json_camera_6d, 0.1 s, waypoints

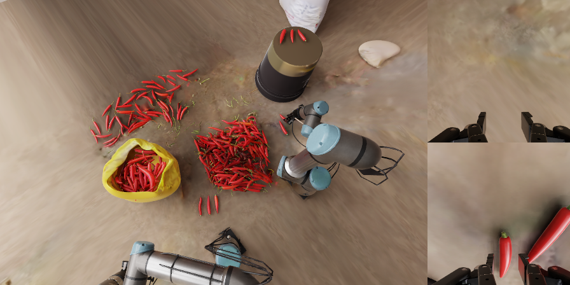R 477 -159 1408, -26 6 96, -67 71 -23, 35. L -374 593 976, 0 31 95, -4 95 -31, 49. Camera 1328, 0 -31 -95
{"right": {"position": [0.477, -0.159, 1.408], "rotation": [0.695, 0.706, 0.137, -0.672, 0.705, -0.225], "gripper": 0.035}, "left": {"position": [-0.374, 0.593, 0.976], "rotation": [0.999, 0.044, -0.010, -0.045, 0.951, -0.306], "gripper": 0.049}}

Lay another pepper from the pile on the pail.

{"right": {"position": [0.471, -0.156, 1.430], "rotation": [0.694, 0.707, 0.134, -0.674, 0.704, -0.224], "gripper": 0.034}, "left": {"position": [-0.374, 0.594, 0.976], "rotation": [0.999, 0.051, -0.015, -0.053, 0.951, -0.304], "gripper": 0.050}}
